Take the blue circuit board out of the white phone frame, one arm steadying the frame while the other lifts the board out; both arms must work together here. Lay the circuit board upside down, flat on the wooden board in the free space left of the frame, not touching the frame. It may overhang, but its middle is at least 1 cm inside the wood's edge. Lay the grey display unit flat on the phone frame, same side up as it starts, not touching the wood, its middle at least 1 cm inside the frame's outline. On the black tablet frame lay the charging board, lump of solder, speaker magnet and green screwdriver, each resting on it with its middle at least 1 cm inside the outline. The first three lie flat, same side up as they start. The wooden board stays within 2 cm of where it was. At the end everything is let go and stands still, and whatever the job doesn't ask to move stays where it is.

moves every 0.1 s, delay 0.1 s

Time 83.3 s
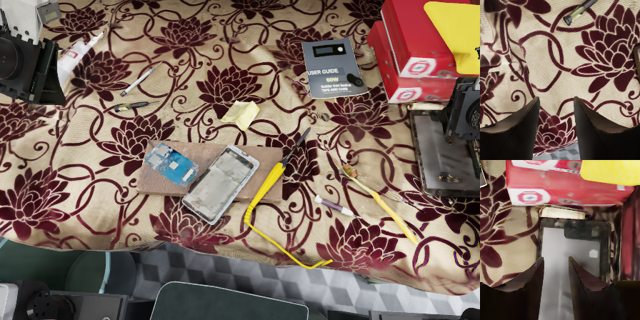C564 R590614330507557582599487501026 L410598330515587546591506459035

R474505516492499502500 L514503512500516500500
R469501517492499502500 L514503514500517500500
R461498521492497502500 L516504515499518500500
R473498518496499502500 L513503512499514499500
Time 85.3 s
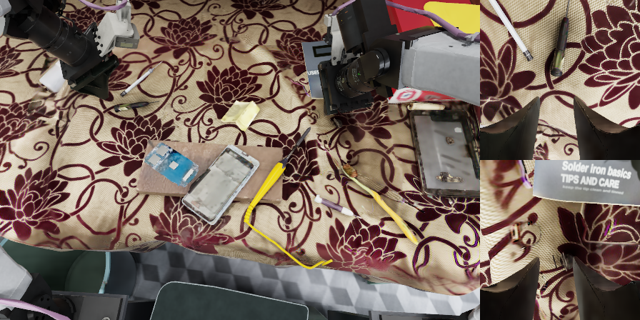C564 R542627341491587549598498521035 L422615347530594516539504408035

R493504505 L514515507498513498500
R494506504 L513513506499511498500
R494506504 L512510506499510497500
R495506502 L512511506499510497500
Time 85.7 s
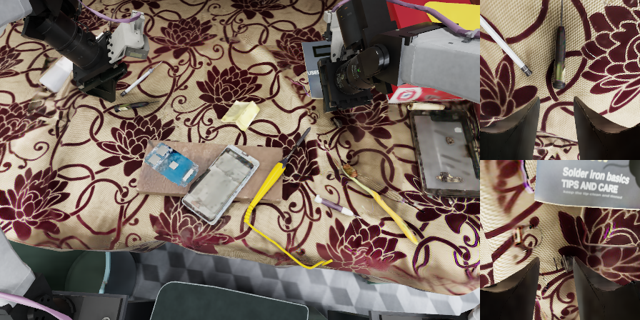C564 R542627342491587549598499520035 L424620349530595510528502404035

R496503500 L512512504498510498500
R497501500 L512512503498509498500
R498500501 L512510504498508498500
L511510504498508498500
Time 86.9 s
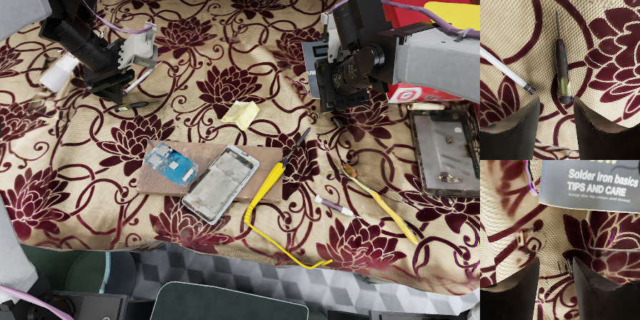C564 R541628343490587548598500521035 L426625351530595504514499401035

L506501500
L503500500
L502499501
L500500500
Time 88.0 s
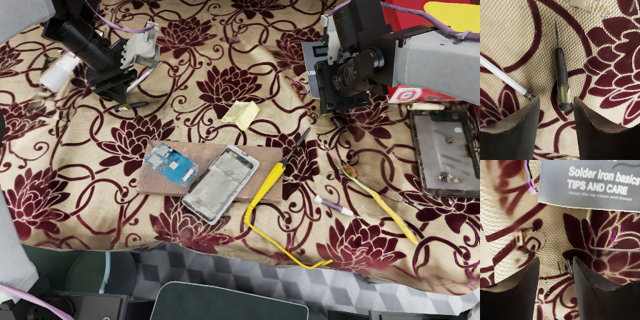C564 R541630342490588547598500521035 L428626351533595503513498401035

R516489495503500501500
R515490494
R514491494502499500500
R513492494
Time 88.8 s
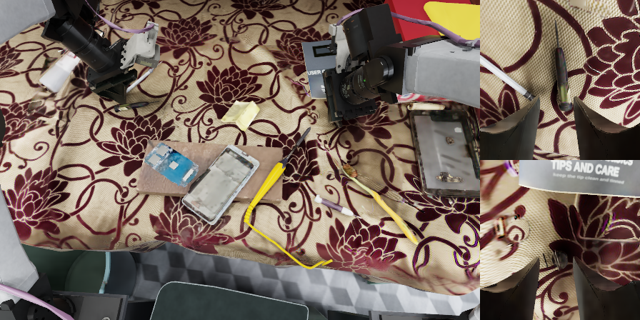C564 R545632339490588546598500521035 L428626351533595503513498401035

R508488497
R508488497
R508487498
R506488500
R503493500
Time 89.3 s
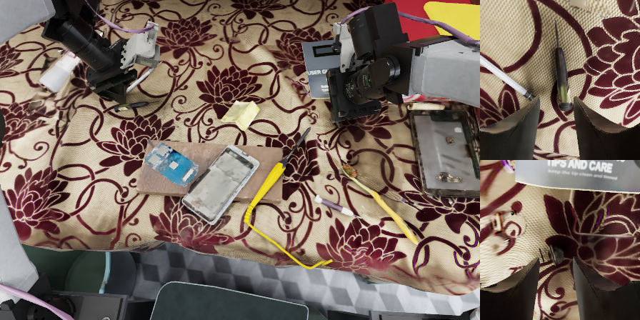C564 R547630339490588547598500520035 L428626351533595503513498401035

hold
R500503498
R500502500
hold
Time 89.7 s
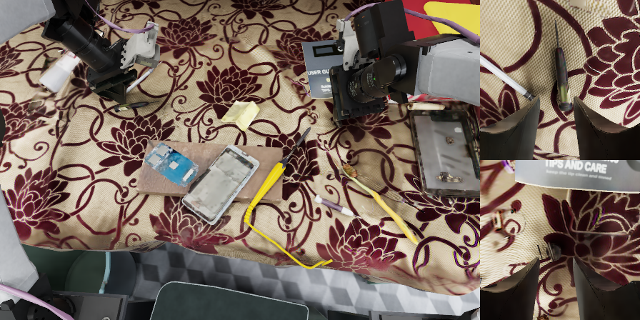C564 R547629339490587548598500521035 L428626351533595503513498401035

hold
R499505501 L501506498
R498509501 L501511497
R499512500 L501511497
R499515497 L502508498
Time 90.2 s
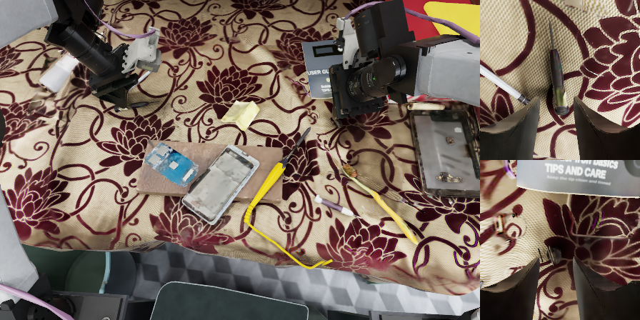C564 R547628340489586550598500521035 L428628350532595501513497401035

R498516497 L502506499
R498518497497500499500 L503505500
R498517497496500499500 L503501501
R498519496496500499500 L503501501
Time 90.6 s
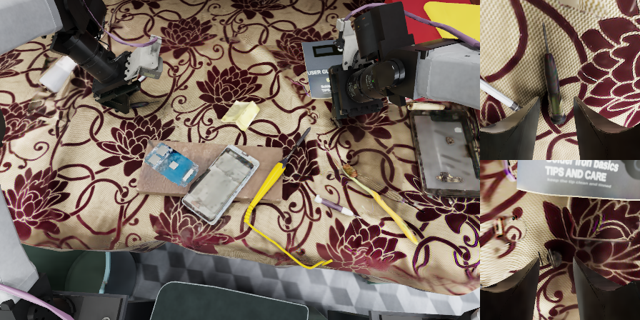C564 R547629340489585551598500521035 L428632349532595501513496401035

R498522496496500499500 L503503501
R498523495495500499500 L503502501
R499523493494500499500 L503501501
R499521494495500499500 L503499502
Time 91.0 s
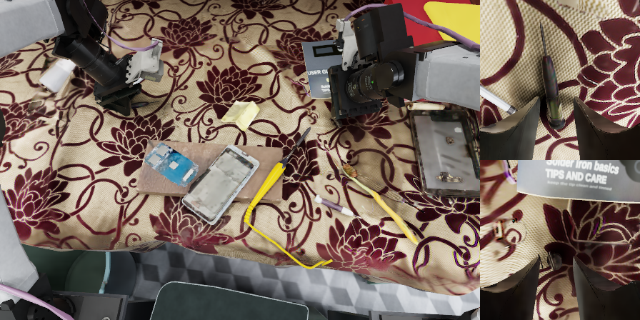C564 R547630341489585552598500521035 L428633349532595501513496401035

R499519494495500499500 L503498502
R499518495495500499500 L503498502
R499518495495500499500 L503498502
R498515495496500499500 L503498502
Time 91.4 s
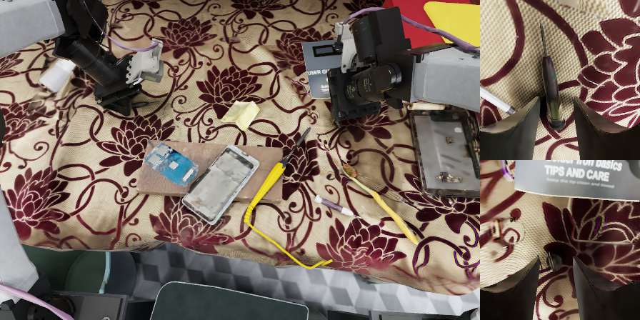C564 R547632340489586550598500521035 L428634349532595501513496401035

R498508497 L503498502
R499503498 L503498502
R500502499 L502498501
R500502499 L501498500
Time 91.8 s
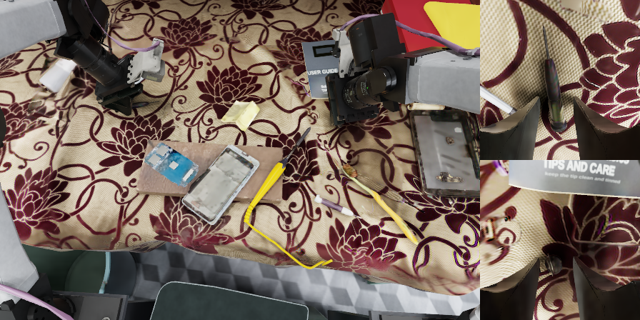C564 R547634339490587548598500521035 L428634349532595502513497401034

R500502499 L499498500
R499502499 L499498500
R499502499 L499498500
R500502499 L499498500
R500502499 L499498500
R500502499 L499498500
R499502499
R499502499 L499498500
R500502499 L499498500
R500502499
R500502499
R500502499
R500502499
R500502499
R500502499
R500502499
R500502499499500500464 L501498500500501500466
R500502499499500500464 L501499500500501500466
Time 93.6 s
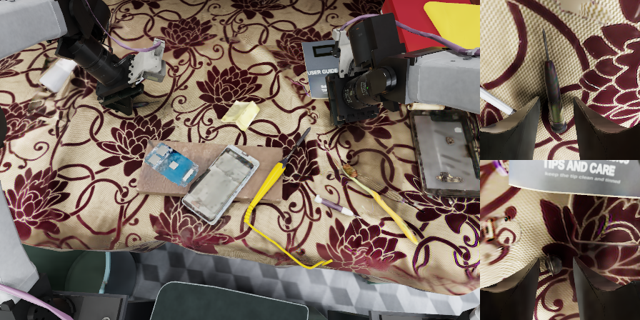C564 R547634339490587548598500521035 L429634349532595502513497401034

R500502499499500500483 L500498501501500500486
R500502499499500500484 L500498502501500500487
R499502499499500500484 L500499501500500500487
R499502499 L500499500500500500487
R500502499
R500502499
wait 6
R498480507504500501490 L501484507504500500490
R495458514509500503490 L501469514507500500490
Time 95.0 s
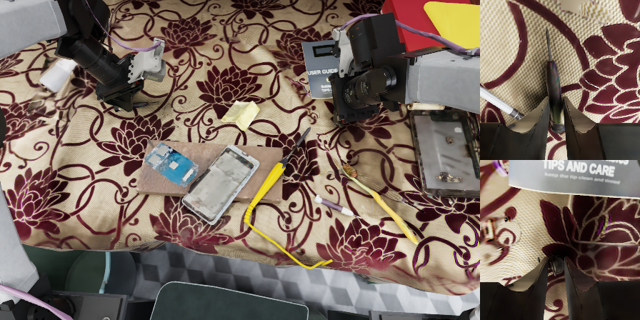C564 R547634339490587548598500521017 L429633349532595502513498401014

R495450515510500503490 L501457514509500500490
R495442517511500503490 L501451515510500500490
R504435513512501502490 L506466504505493500490
R512430510513502502490 L511484496500485499490
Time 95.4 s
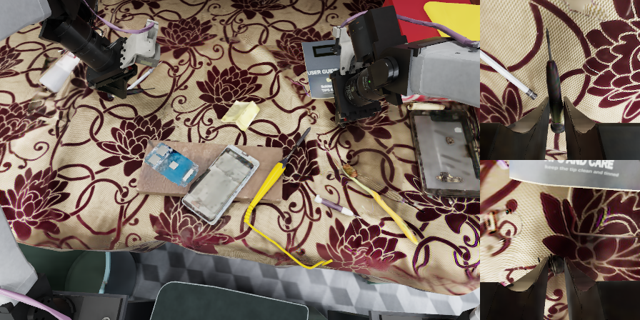C564 R547631338491589544598500521017 L429622351533594508514504401014

R523440503513504501490 L514497493497481499490
R533453499512505500490 L515504492495481499490
R540468490508505498490 L512506493495481500490
R531478490506503498490 L507506494496485501490
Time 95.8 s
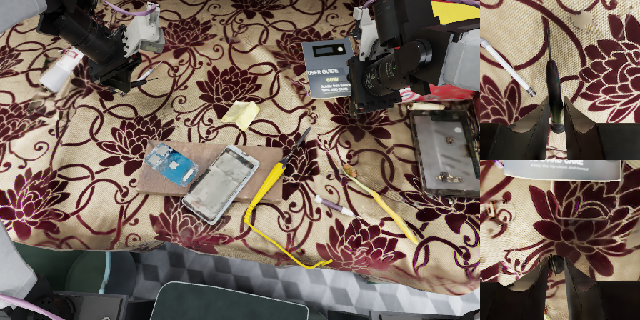C564 R553621336492587548599500516017 L433618351533593513528504404014

R532480490506503497490 L507505495497484501490
R536478490507504497490 L508504495498483501490
R542476490508504496490 L510505495498482501490
R544474490509505496490 L511505494497481501490
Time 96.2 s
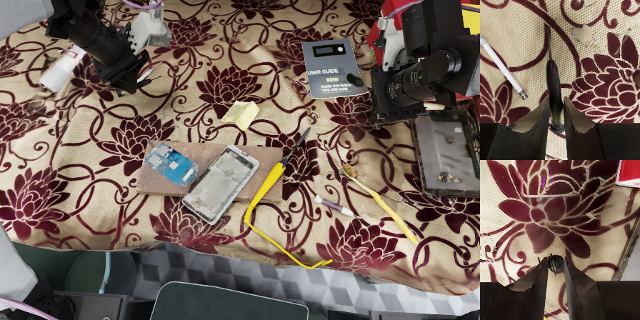C564 R564623331497589545599498511017 L436618350532593517542503409014

R544476490509504495490 L511505495497479501490
R542477491510504495490 L509506495497480501490
R543477491509504495490 L509506495497479501490
R544478489509504495490 L509505495498479501490
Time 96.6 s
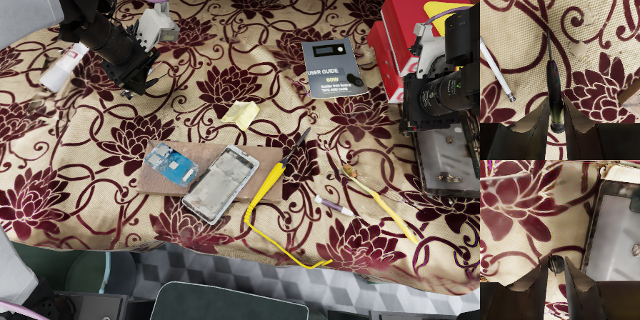C564 R577622326502589546600495504017 L441618349529593522557502418014

R543478490509503495490 L509505495498479501490
R543479489508503494490 L509505495498479501490
R542480490508503494490 L509505495498478501490
R537481492508502494490 L508505496498480501490
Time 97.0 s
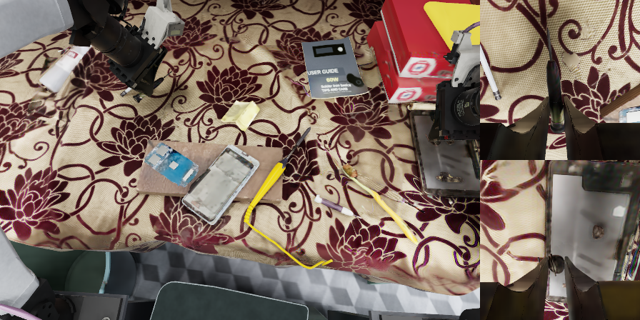C564 R590622320508588546600492497017 L445618349525593526571500429014

R535488492508502495490 L509505495498477501490
R534495493507501495490 L511505496498474501490
R524506494504500496490 L513505496498472501490
R513513497502499497490 L514506497499471501490
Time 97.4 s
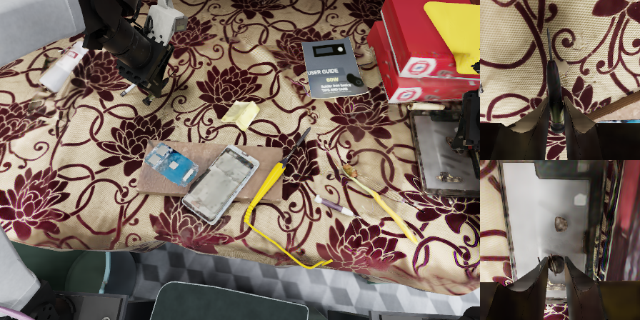C564 R601624317513588546599490492017 L449618347521593529584499445014

R504512500501498498490 L514507501500470501490
R503510500 L514508504500469501490
R504502502503498498490 L514512503499469501490
R505497504505499498490 L514515504498469502490
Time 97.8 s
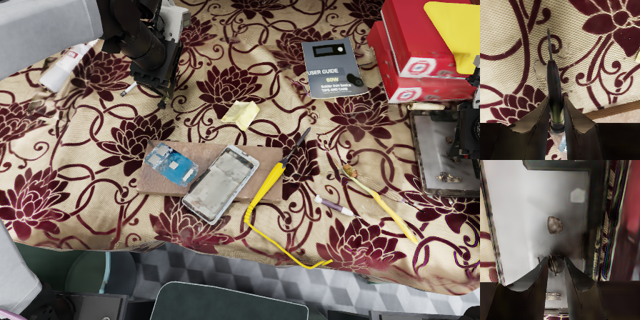C564 R602630316513589545599490493017 L456618346514594532595497468014

R504496502504499498490 L514516504498469502490
R504496501503499498490 L514519503498469502490
R504496500503499498490 L513521502498468503490
R504496500503499498490 L514521503499468503490
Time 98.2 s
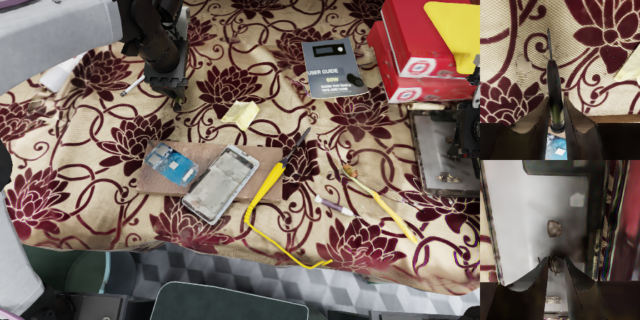C564 R602630316513588546599489493017 L462618345506594533600496495014

R504496500503499498490 L514523503499468503490
R503496499 L514525503500469503490
R503496499 L506528502499477504490
R504496500 L499529502499485505490
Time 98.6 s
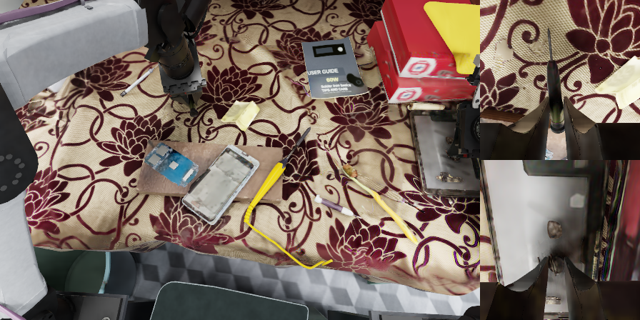C564 R602630316513588547599489493017 L468622343497595532598495521014

R504496500 L494528501498491505490
R504496500 L492528499498494506490
R503496500 L491531498497496506490
R504496499 L490532496496497507490
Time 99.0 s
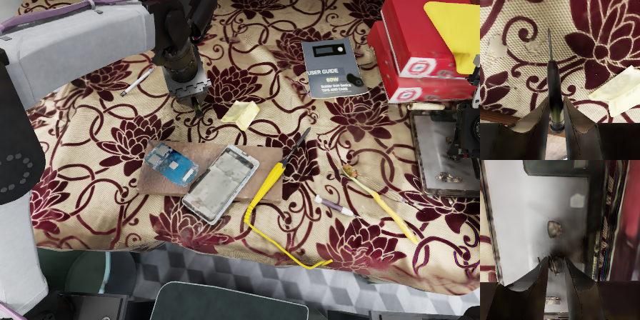C564 R602630316513588547599489493017 L469623343496595532595494529014

R504496499 L491533496496497507490
R504496500 L491534497497498507490
R503496499 L491533497497498507490
R504496499 L491532496496498507490
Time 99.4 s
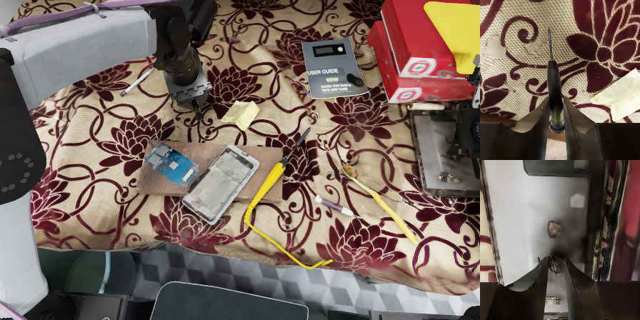C564 R602630316513588547599489493017 L468626343495595532595494530014

R504496499 L491530497496498507490
R503496499 L491528498497498507490
R503496499 L492527498497498507490
R504496499 L491526498497498507490
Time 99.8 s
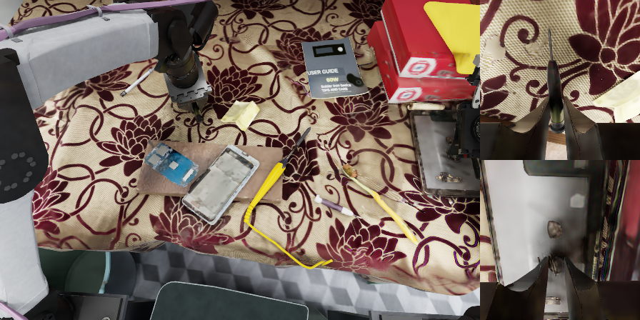C564 R602630316513588547599489493017 L468627343495595531595495530014

R504496499 L492526497497498507490
R504496499 L492526497497498506490
R503496499 L493522497497498505490
R503496500 L495512498498499504490
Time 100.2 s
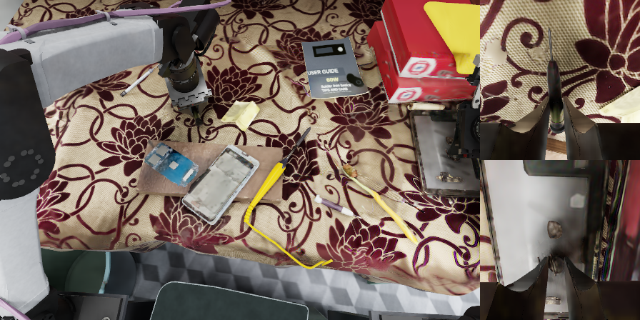C564 R602630316513588547599489493017 L467631342491595529595499531014

R504496499 L498503500
R504496499
R503496500
R503496499
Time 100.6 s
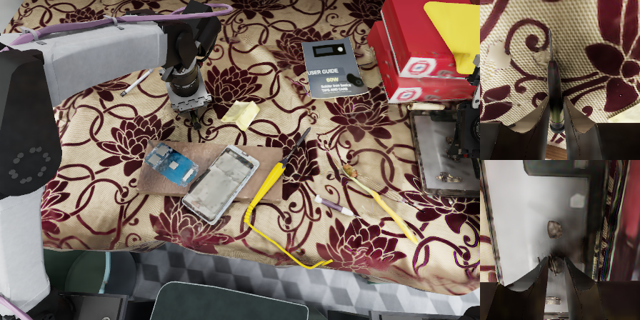C564 R602630316513588547599489493017 L466633342488595529595502532014

R504496499
R504496499
R502496500502500499514 L501499500500500499514
R501496500502500499512 L501499500500500499514
R501496500502500499510 L501499500500500499512
R503496499
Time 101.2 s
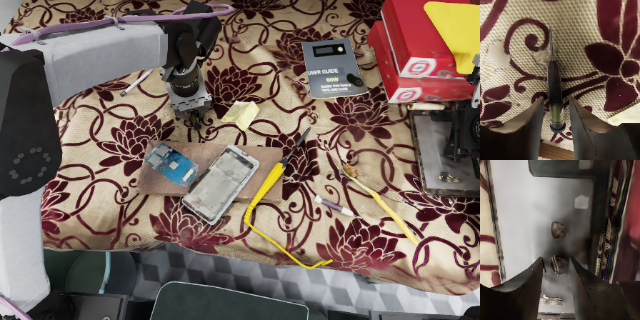C564 R601630317511587547599491494028 L466633342488595529595502532026

R503496499
R503496499
R503496499
R503496499
R503496499
R503496499
R505478506506501496500 L504484506503500498500
R507460513510501495500 L506468511506500496500
R507451513510501495500 L507456512507500496500
R508445514511501495500 L507446513509500495500
R496444518511500496500 L505439511509501495500
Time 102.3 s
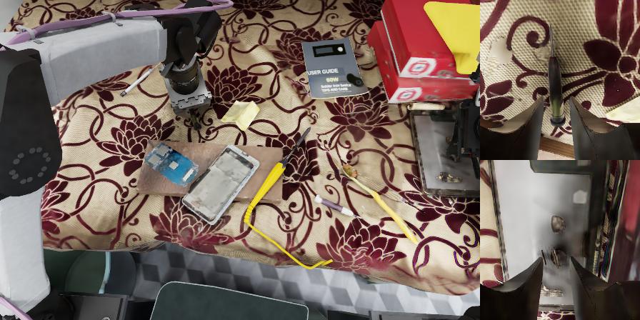C564 R601628316511588547599491494028 L466632342488595528595502532027

R484446517510499497500 L503435508509501495500
R471455518510498498500 L499437507509501496500
R464463519511498499500 L495441505508502496500
R464470516510499499500 L493446504508502497500
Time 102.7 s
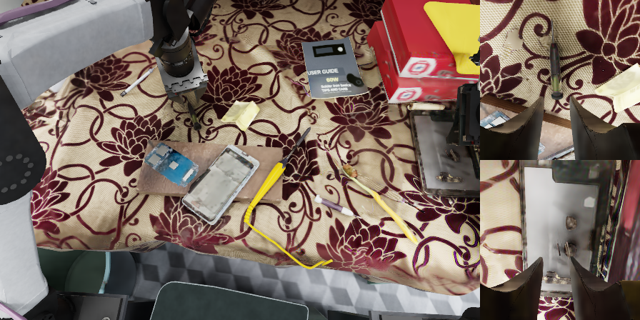C564 R594619318509586550600490498028 L466617342490595531595499532027

R464476515508500500500 L489451500507503498500
R464480516507500500500 L482453498506504499500
R462483517507501500500 L477455496506504499500
R475483515507502500500 L480463499506503499500
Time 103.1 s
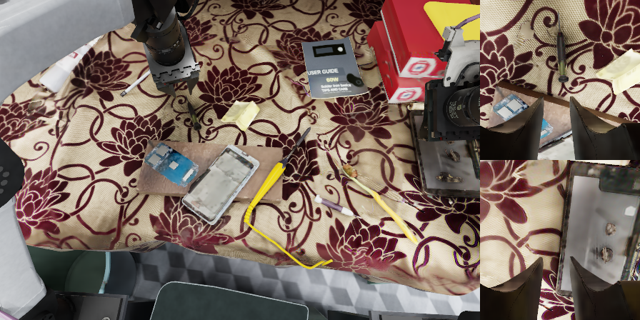C564 R581618320506585552600492503028 L464607340491594533596499529027

R475485517506502500500 L477467495505504500500
R471486519506501500500 L472472489503505501500
R461487521507500501500 L466473485503505502500
R472485518507501501500 L473477489503504501500
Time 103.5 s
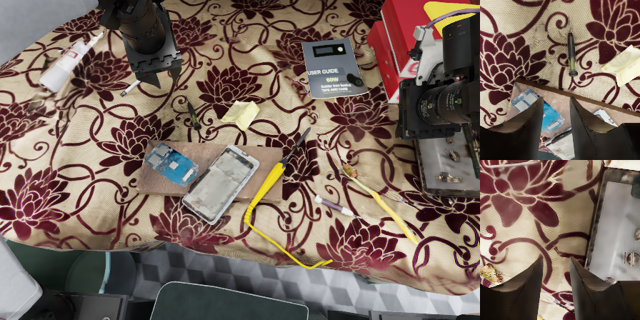C564 R570619322503586552600492506028 L458599339493593537596497527027

R472483519508502501500 L472479489504505501500
R468481520508501501500 L469482488504506502500
R459482521508500501500 L463482487505507502500
R471482519508501501500 L472482492505506501500
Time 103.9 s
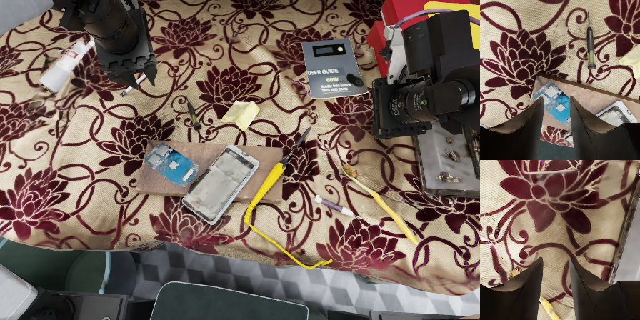C564 R561619323501585552599493508028 L451596335493592538597498524027

R472482518508501501505 L471484491506507501500
R468482519508501501505 L469489489506507501500
R457482521509500502500 L461492485505508502500
R469482518508501502500 L471490489505506501500
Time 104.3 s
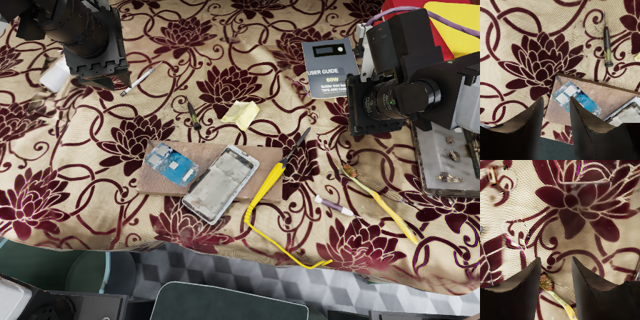C564 R548619325499584554599494512032 L440593331494590543598497519027

R470482518508501502500 L473491490505507501500
R466481520508501502500 L471494489505508501500
R457482520508500502500 L463496485505509502500
R468483516507500502500 L473494489505508502500
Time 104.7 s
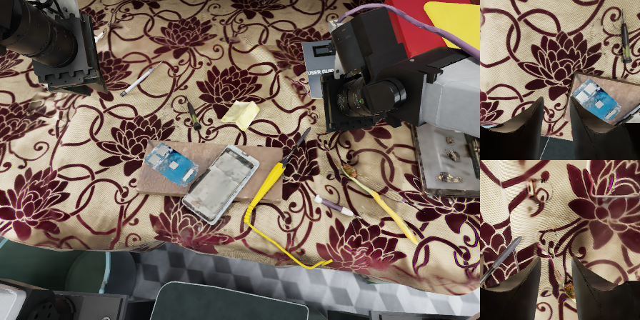C564 R538619328496583556599495515032 L430592328496588547599497514027

R469483515507501502500 L475494489505508502500
R466482517508501502500 L473497489504509502500
R457482518508500503500 L465500486504509502500
R453484516507499503500 L466502487504509502500
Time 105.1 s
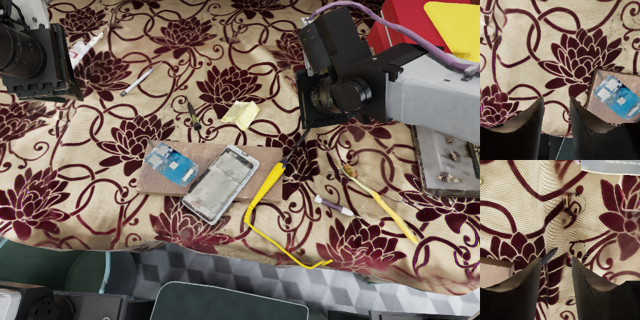C564 R527619330493582557598496518032 L421592324497586550600498510027

R454484517507499503500 L470504488504510501500
R454484516507499502500 L473506489503510501500
R454483516507499503500 L478508491502510501500
R454483516507499503500 L483508493502509501500
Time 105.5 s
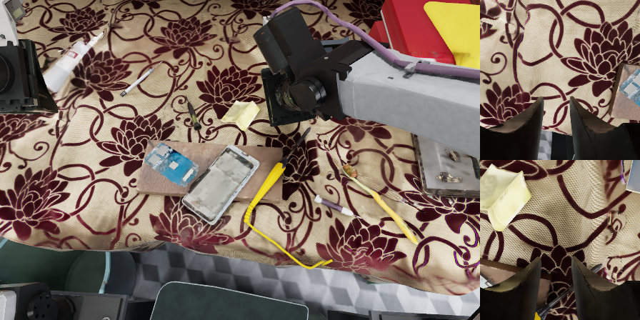C564 R514619333489580558598497522032 L411594321498585552600499506027

R455483516507500503500 L485508494503508501500
R455483515507500503500 L490504495503506500500
R454483515507499503500 L495499497503505500500
R454483515507499503500 L499496499503504500500
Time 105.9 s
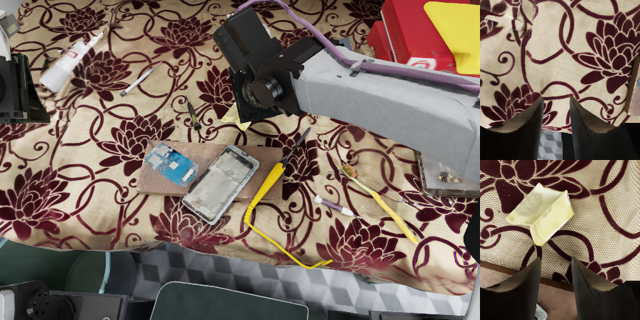C564 R497619336485579560597498526032 L406599319501586552600499500027

R454485515507499503500 L499495499503503500500
R453486514507499503500 L499495499503502500500
R455487513506499503500 L498495499503501500500
R458492511506499502500 L499496500
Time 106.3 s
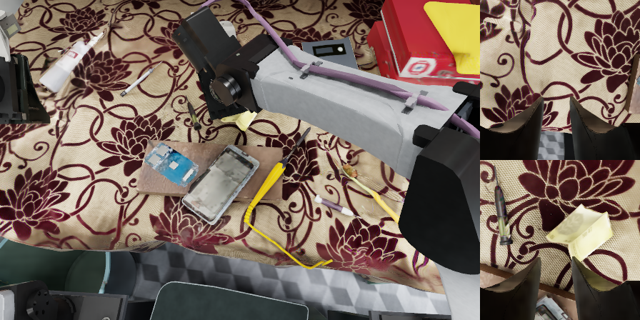C564 R483620338482577561595499530032 L406598319502585553600499498027

R463495510506500502500
R469497509505500502500
R476495508505501502500
R481494507505501502500
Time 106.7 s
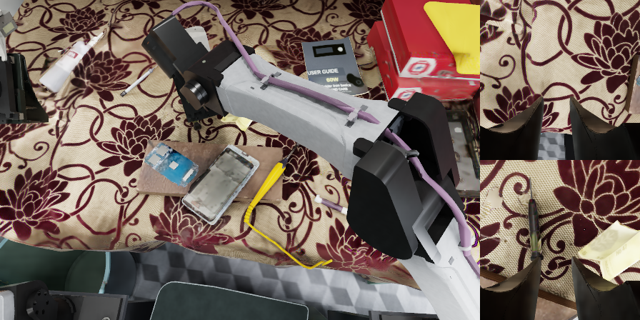C564 R472623340480577561594499533032 L406597319502584554600499497027

R485493507505501502500
R486493506504501502500
R487493505504501501500
R488493504504501501500
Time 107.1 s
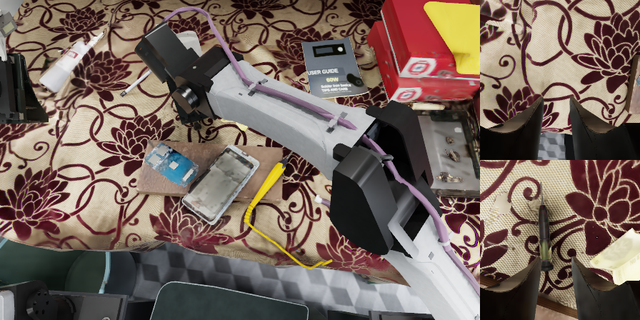C564 R468626341479577561594499534032 L406597319502584554600499497027

R488492504504501502500
R488492504504501502500
R488492505504501502500
R490491504504501502500
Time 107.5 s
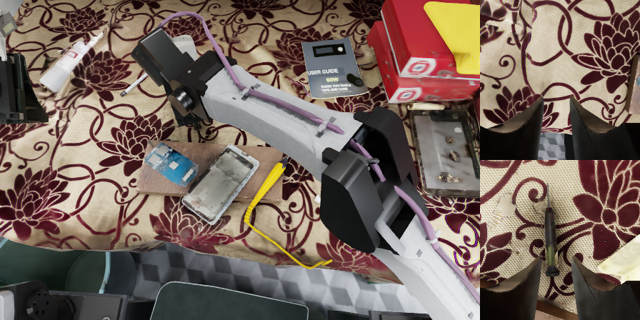C564 R466628341479577561594499535032 L406597319502584554600499497027

R492489503504501502500
R493486503504501502500
R494486503504502502500
R494486504505502502500
R494486504505502502500
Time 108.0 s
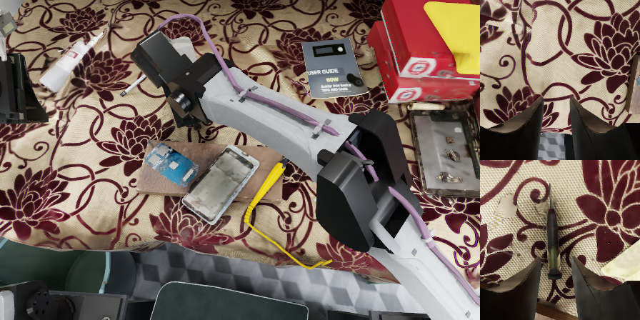C564 R466629341479577560594498535032 L406597319502584554600499497027

R494487503504501501500
R496489503503501502500
R499494503
R502500501
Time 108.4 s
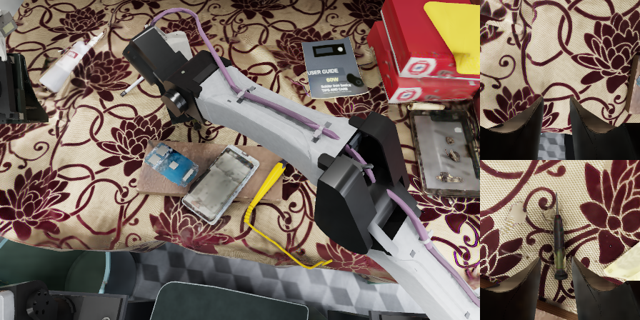C564 R464626341478574563594499534032 L406597319502584554600499497027

hold
R502506501
R502510501
R503514500
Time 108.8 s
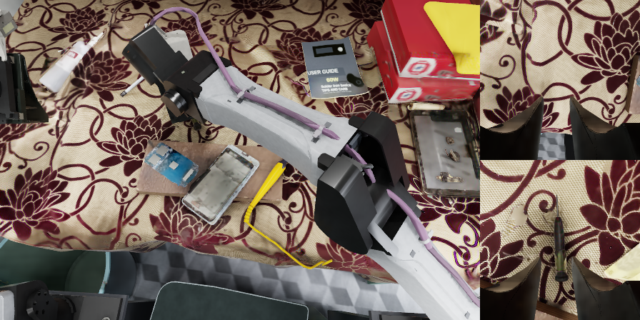C564 R463626342478573565594499533032 L406597319502584554600499497027

R505515499
R505513500
R505515500
R506516499498500498500
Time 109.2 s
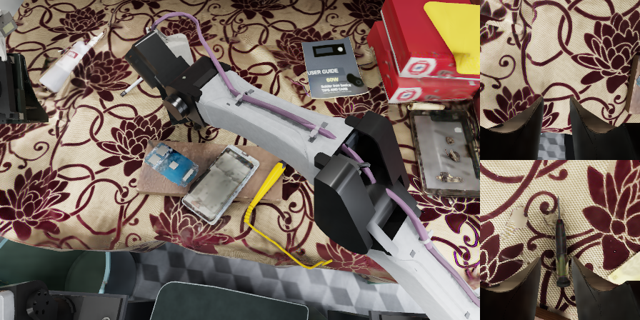C564 R463628342477573565594500533032 L406597319502584554600499497027

R505516499
R505515498498500498500
R505513498498499498500
R505511498
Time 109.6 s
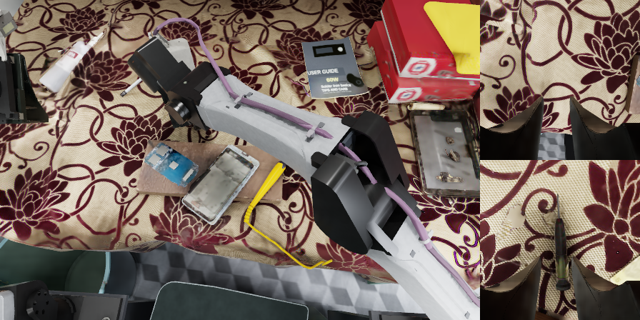C564 R463630342477573565594500533032 L406597319502584554600499497027

R505511498498500498500
R505508497498499498500
R504506499
R504505499
